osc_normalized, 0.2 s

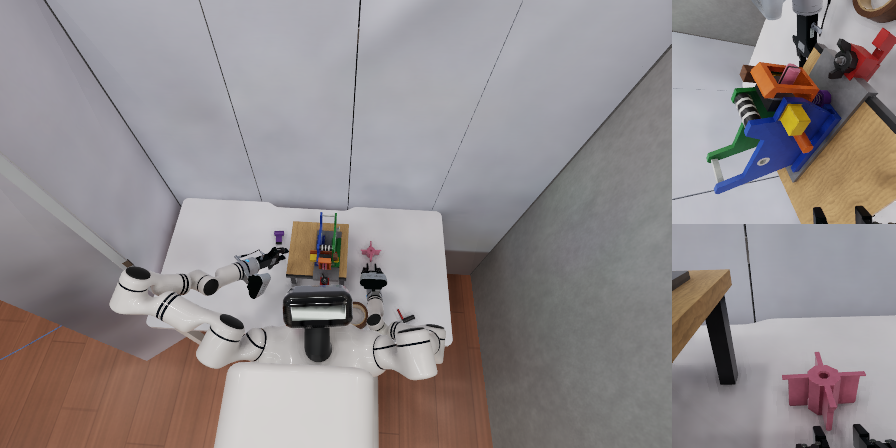R 415 -168 35, 87 3 -49, 4 -100 -1, 26. L 359 168 244, 58 -57 -58, -42 39 -82, 27. Camera -178 -48 1465, 48 2 -88, 6 -100 0

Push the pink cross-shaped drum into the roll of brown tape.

[0.135, 0.001, -0.058, 0.000, 0.000, 0.000, 0.05, 0.000, 0.000, 0.000, 0.000, 0.000, 0.000, -0.02]
